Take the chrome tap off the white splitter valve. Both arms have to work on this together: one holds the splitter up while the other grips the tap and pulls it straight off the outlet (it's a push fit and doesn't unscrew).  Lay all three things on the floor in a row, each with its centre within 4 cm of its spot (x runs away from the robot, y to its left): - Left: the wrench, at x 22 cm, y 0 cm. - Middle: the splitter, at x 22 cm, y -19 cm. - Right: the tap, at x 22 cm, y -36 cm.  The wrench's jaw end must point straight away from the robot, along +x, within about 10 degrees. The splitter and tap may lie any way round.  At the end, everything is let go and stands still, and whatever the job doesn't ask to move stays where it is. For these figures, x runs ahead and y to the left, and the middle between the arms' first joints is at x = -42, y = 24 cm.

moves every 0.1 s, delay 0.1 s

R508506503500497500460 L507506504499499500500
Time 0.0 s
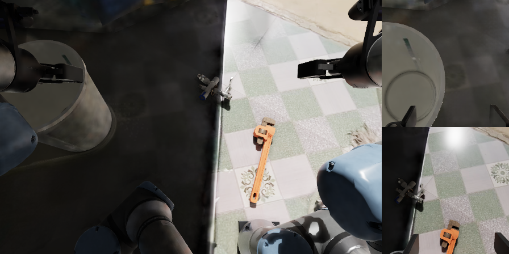C569 R569608319500588547600501500088 L425610318501589546600499500087

R515512505500494500460 L513513508497499500500
R531524510500489500460 L527525516495498500500
R544534515500484500490 L538536522492497500500
R559545519501479500471 L551548530490496499500
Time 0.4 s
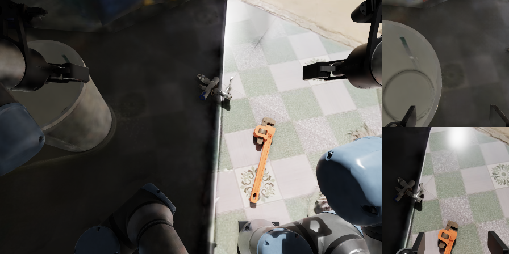C569 R572610321498588547600500504068 L428612320501590544600498501087

R570553523501476500487 L560557535488495499500
R578558525502473500500 L567563538487495499500
R582561526502472501500 L571567540486495499500
R585563526502471501500 L574569541486495499500
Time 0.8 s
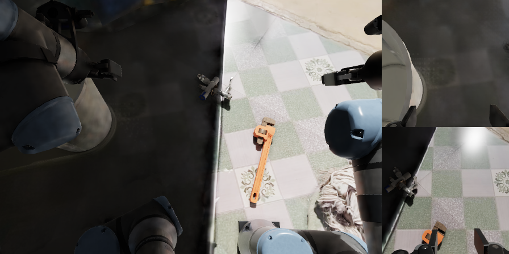C569 R587622326489588546597500523047 L441625328500593536600498505087

R586564525502470501500 L575570541486495499500
R587563526502470501500 L575570542486494499500
R587563526502470501500 L575569542486494499500
R586563526502470501500 L575569542486494499500
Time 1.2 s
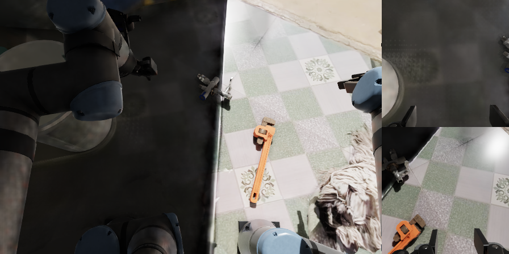C569 R607637333477588542589501546047 L458642338500597524599497510087

R586564526502470501500 L575569542486494498500
R579560524502473501500 L575569542486494498500
R573556522501475500500 L575569542486494498500
R559545517501480500500 L575569542486495497500
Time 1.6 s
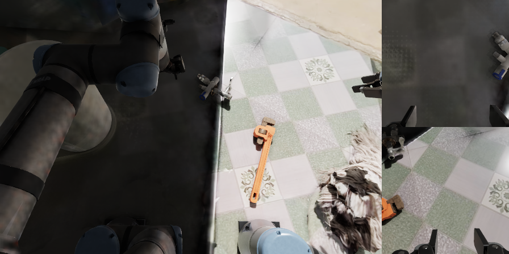C569 R627652339467587537575500567047 L476658349501599512599497515087

R547536514501484500500 L575569542486495497500
R532524509501489500500 L575569542486495497500
R520515506500493500500 L575569542486494497500
R511508503500496500500 L569565538487495497500
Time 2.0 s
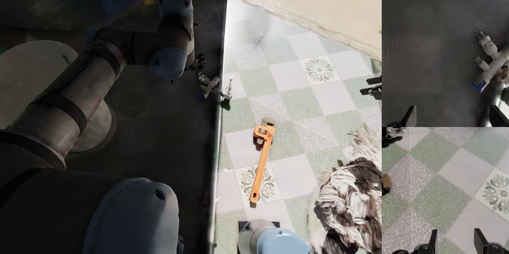C569 R639661343462587532564500577047 L493674359503600501598497520087

R505504502 L564560535488495497500
R503502501 L552549528490496497500
R502501500 L541539522492497498500
L528526515495498498500
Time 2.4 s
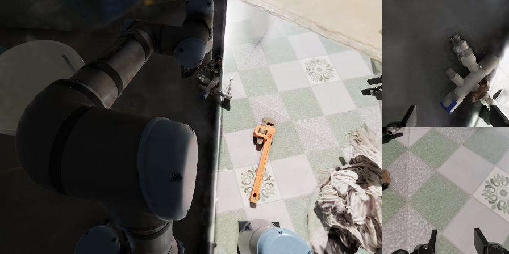C569 R641663344461587531562500578047 L509689368506599491597497524087

L517516509497499499500
L509508505
L505504503
L503502501
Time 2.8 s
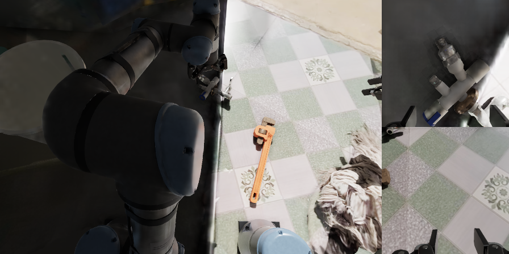C569 R641663344461587531562500578047 L514693371507599488597496526087

L502501501
hold
hold
hold
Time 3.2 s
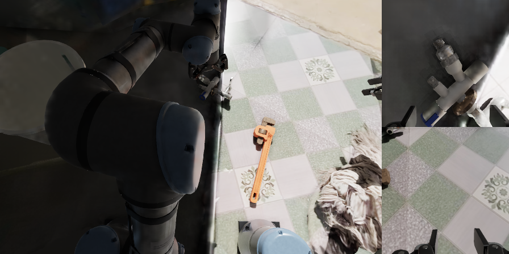C569 R641663343461587531562500578047 L514694371507599487597496526087

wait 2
L504507498
L508515497
L509525496
L509534495
L506534495
L504531495
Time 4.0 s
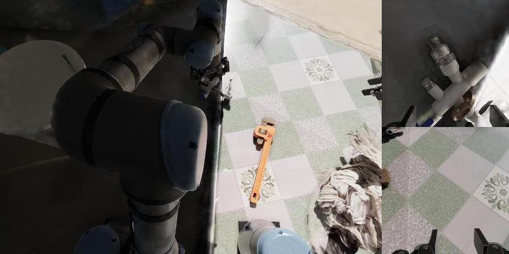C569 R641663343461587531562500578047 L516699370507599487597496526087

L503527496
L502524496
L502522496
L501521496
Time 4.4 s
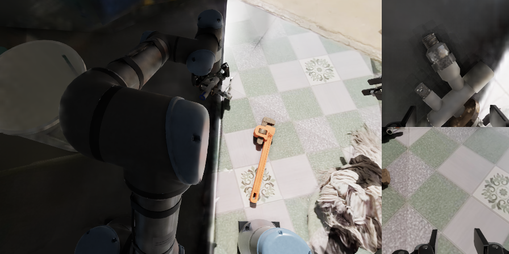C569 R641663343461587531562500578047 L517705369507599487597496526087

L501516497500500500485
L501511498500500500485
L500507499500500500485
L500504499
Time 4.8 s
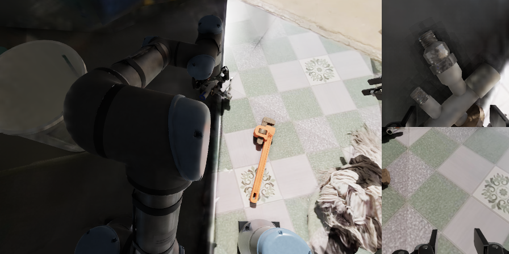C569 R641663343461587531562500578047 L517709369507599487597496526081

L500502499
hold
hold
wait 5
L500499500500500500460
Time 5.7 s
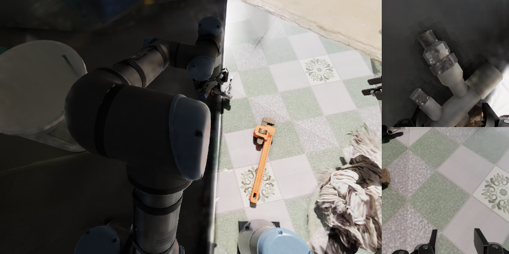C569 R641663343461587531562500578047 L517710369507599487597496526072

L500498500500500500460
L500498500500500500460
L500498500
L500498500500500500460
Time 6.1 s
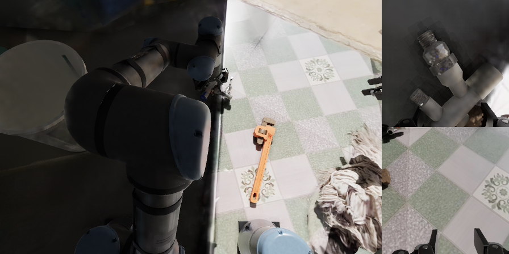C569 R641663343461587531562500578047 L517710368507599487597496526070

L500498501500500500460
L500498501500500500460
L500498502
L500499502
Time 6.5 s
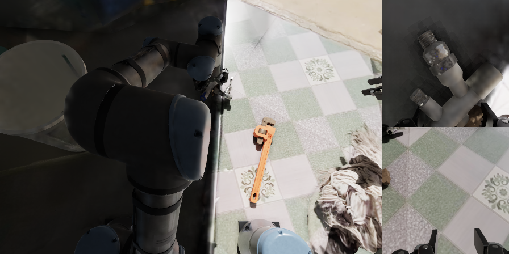C569 R641663343461587531562500578047 L517710368507599487597497526070

hold
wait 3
L500490500
L500479500
L505458500
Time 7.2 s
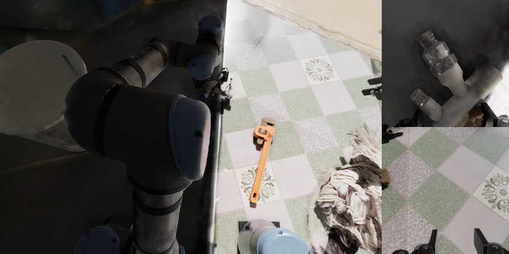C569 R641663343461587531562500578047 L518709369507599487597496526070

L509439500
L535440501502501500490
L559445502504502499490
L582462504505502499490
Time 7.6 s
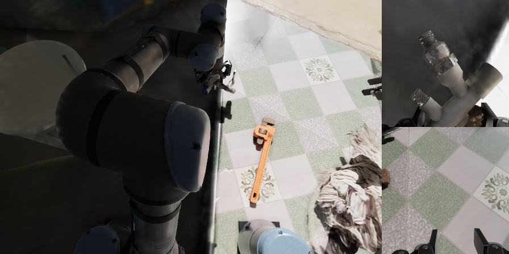C569 R641663343461587531562500578047 L520697369507599488597496526070

L598476505506503498490
L608489505507503498490
L612496504507504498490
R494505505 L615499504507504498490
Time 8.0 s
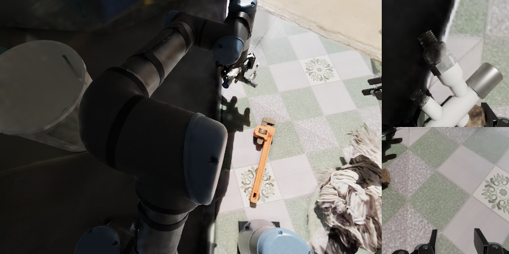C569 R641663343461587531562500578047 L542690371508599493597494523070

R488510510 L616501505507504498490
R476520519 L616502505507504498490
R466529526 L616503504507504498490
R460533531 L608503504506503499490
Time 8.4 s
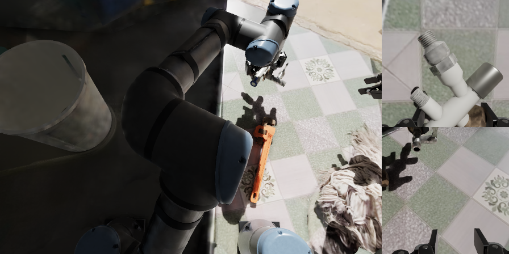C569 R638665346461587531562500578047 L569689373510600499598491519070

R457536534 L600503503506503499490
R462532530 L581503502505502499490
R468527525 L565503501504502499490
R478519516 L543503500
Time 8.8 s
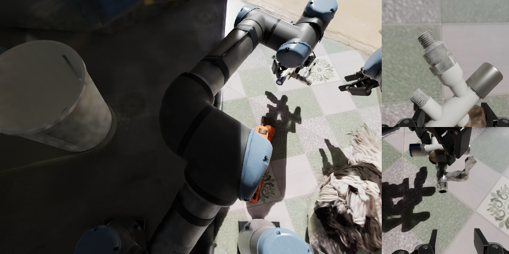C569 R629672353461587531562500578047 L593689375511599504598489516070

R486512510 L526502499
R492507505 L514502499
R496504502 L507502499
R498503500 L503502499
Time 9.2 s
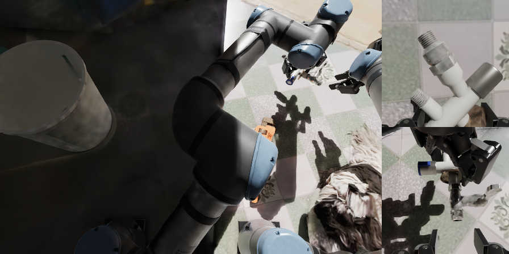C569 R625676357461587531562500578047 L601689375512599505598488515070

R499502500 L502503499
L501502499
L500502499
hold
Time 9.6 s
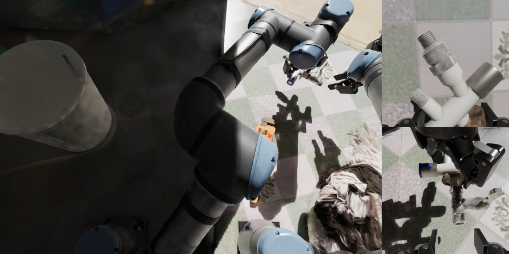C569 R624676357461587531562500578047 L602690375511599505598488515070

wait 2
R500506504
R499512508500498498500
R496520511500498498500
R494525513500497497500
R493524512500498498500
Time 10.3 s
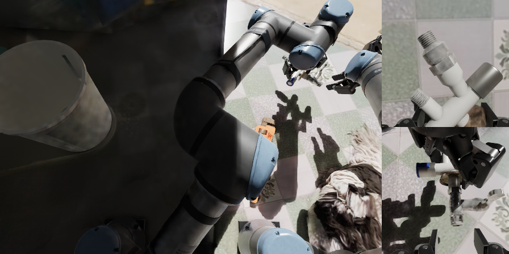C569 R624679358462587530561499579047 L602691375511599505598488515070

R492523510 L500498500
R493519508 L500498500
R493516506
R495512504
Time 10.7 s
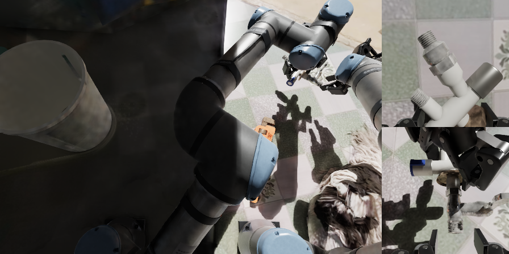C569 R622684361463588530560499580047 L602690375511599505598488515070

R497507503
R498504502500500500460
R499502501500500500460
R500501500501500500460
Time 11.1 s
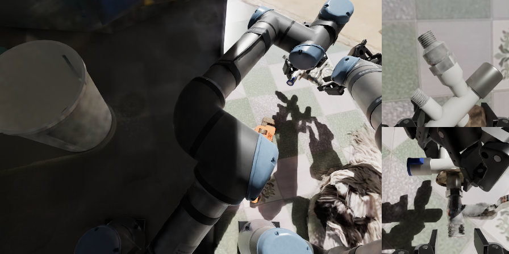C569 R621687361463588530560499580047 L602690375511599505598488515070

hold
R500500500500500500467
R500500500500500500479
R500500500500500500479
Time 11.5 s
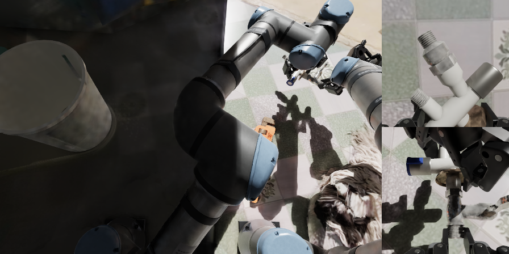C569 R621687362463588530560498580022 L602690375511599505598488515070

R500500500500500500479
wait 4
R503500498
R506499495
R509499493
R512499491
R519499486
R525499481 L498500502
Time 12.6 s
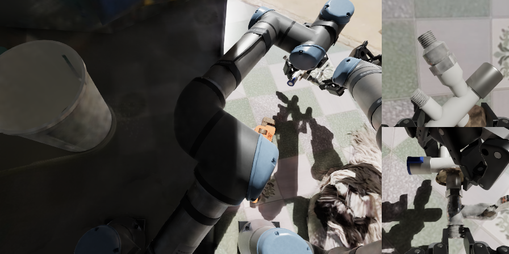C569 R623687360462588530560498580022 L602690374512599505598488515070

R526498481
R526497481
R520497486
R514497491
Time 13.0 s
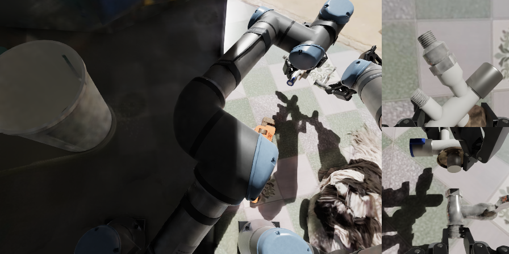C569 R628687356462588530560499580022 L602690375511599505598488515070

R508497496
R505497498
R502497500
R501498501
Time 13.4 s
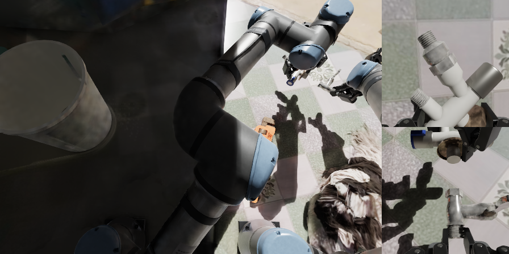C569 R631687354463588530560499580022 L602690375511599505598488515070

R499498501
R499499501
hold
hold
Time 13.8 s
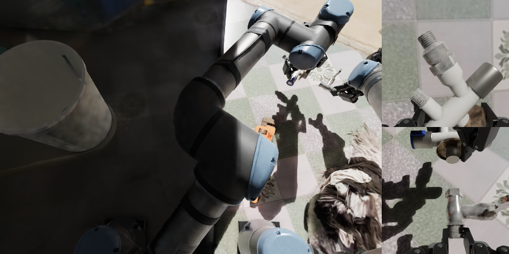C569 R631686354463588530560498580022 L602690375511599505598488515070

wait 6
R506504506 L503506503
R511508512 L506512506
R523515525500501501490 L509520509
R533521536 L512527511
R544527548500502502490 L514533512
R552531556500502503490 L515537513
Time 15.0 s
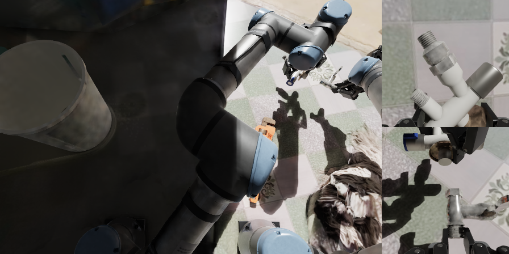C569 R635689359463588531561498579022 L604694377511599505598488515070

R547538550500502503490 L512536510
R540544542500502502490 L509533507
R527543528 L505528504
R517540517 L503525502
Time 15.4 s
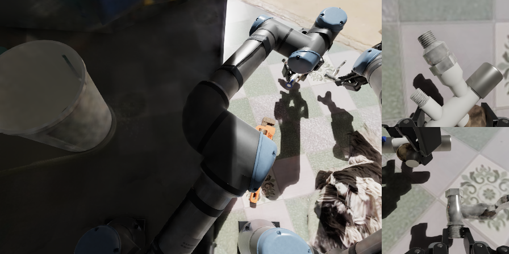C569 R646697371461587531562500578022 L606702379511599505598488515070

R510534509 L502521501
R505529504 L501520500
R503521502 L501516499
R502515501 L501513499
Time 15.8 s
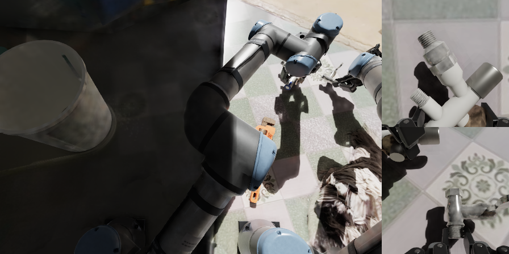C569 R649706375461587531562500578022 L607707380511599505598488515070

R501509500500500501523 L501508499500500500517
R501505499500500501523 L501505499500500500517
R501503499500500501523 L500503499500500500517
R501502499500500500523 L500503499500500500517
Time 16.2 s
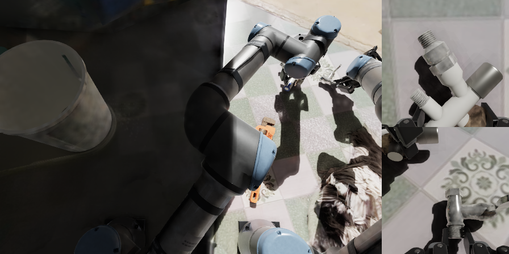C569 R649708375461587531562500578025 L607708380512599505598488515070

R501501499499500500518 L500502499500500500516
hold
hold
hold
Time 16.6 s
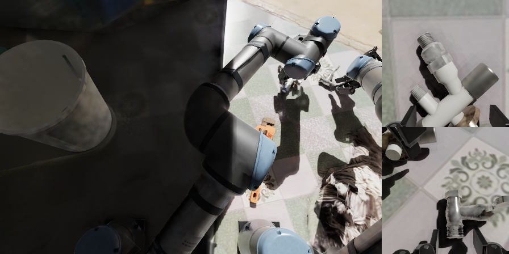C569 R649708375461586531562500578045 L607709380512599505598488515087

hold
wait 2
R501490498 L499489500
R502480495 L498478499
R503459490 L494457496
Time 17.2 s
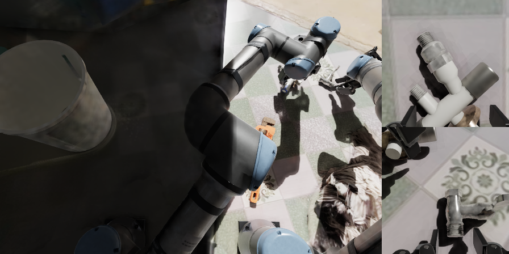C569 R649708374461587530562501578045 L607709379511599505598488515087

R503440487 L491439494500501500500
R501428485 L479434476499505501492
R499422485 L468435458499508502492
R498431487 L457456437498513503492
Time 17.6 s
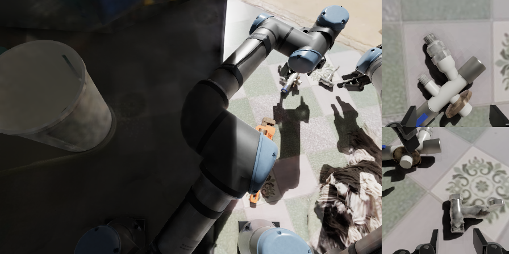C569 R650697372461587530562501578045 L605697377511599505598488514087

R498441489 L449474422498516504490
R498459492 L445491412499518505500
R499474495 L443502406499519505500
R499485497 L441507403499520505500
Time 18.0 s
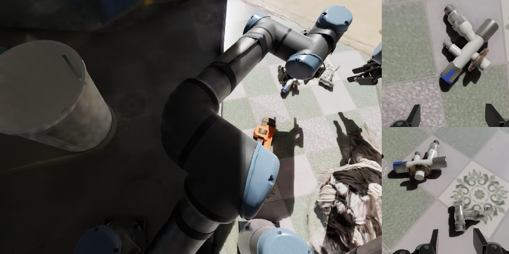C569 R649683369461587530562501578045 L594688360509600502600491502078

R500491499 L441510402499520505500
R500494499 L441511402499520505500
R500496500 L441512402499520505500
R500497500 L445511409500519505500
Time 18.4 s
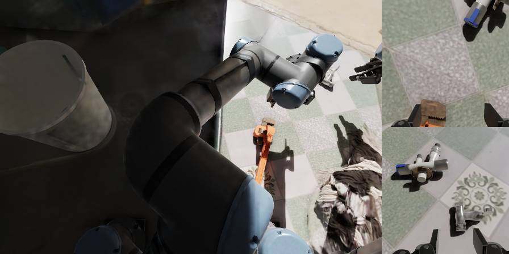C569 R649681368461587530562501578045 L580690337505600500599495486077

R500498500 L449510415500518505500
L458509432500514504500
L467507446500512503500
L478505464500508502500
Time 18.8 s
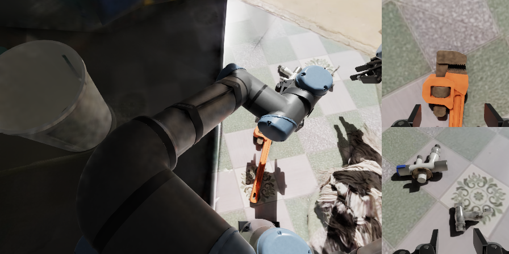C569 R649680368461587531562500578045 L569692316501600500596499471077

L486503478500505501500
L492502488
L496501495
L498500498
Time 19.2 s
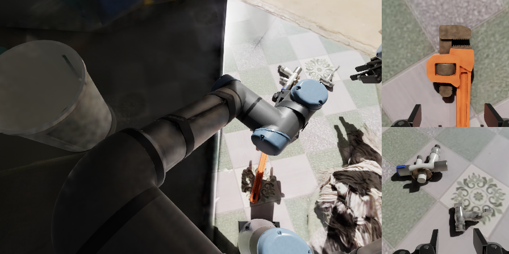C569 R649680368461587531562500578045 L564693309500600500594500466077

hold
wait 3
L503510498
L506520495
L507532495
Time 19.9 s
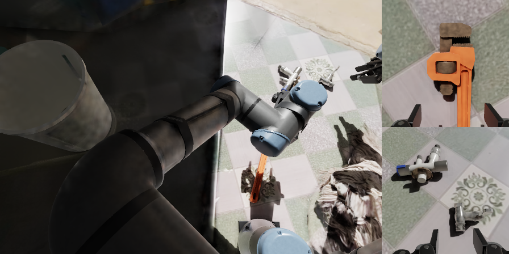C569 R649680368461587531562500578045 L564694309500600500594500466077

L506542495
L505541496
L503537497
L501532498
